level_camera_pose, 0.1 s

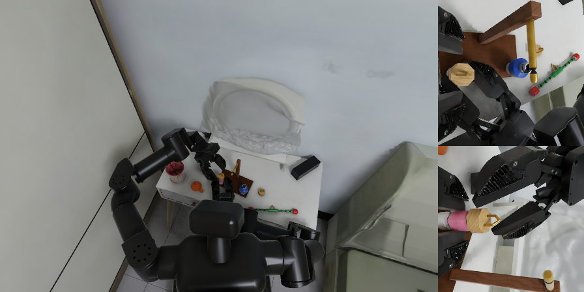R -8 1134 580, -11 19 98, 99 1 11, 28. L -13 1092 588, 52 79 -32, -53 0 -85, 52. Camera 1175, -1 82 57, 100 2 0
R498784395489519598599501511028 L497773397552579468447500415052

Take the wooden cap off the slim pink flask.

R498784395489519598599501511000 L498775396552579467446500416052
